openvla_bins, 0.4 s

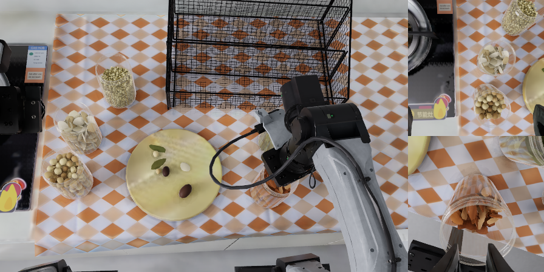R 152 67 752, -8 34 94, 89 -40 22, 24. L -314 -42 618, -6 -8 100, 100 -1 6, 98. Camera 878, 7 -37 -93

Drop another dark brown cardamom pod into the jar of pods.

67 130 123 123 146 180 88 128 128 128 128 128 128 255
